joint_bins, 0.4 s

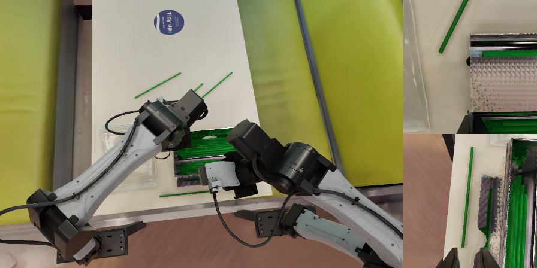R joints 45 72 73 -70 -25 -46, 136 -76 217, -7 53 -85, 99 11 -2, 14. L joints -48 111 104 -79 -5 -48, 268 35 151, 13 0 -99, 0 -100 0, 2. Camera 89 4 833, 27 -8 -96, -11 -99 5

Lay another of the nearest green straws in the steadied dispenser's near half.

188 129 62 190 178 176 45 128 128 128 128 128 128 0
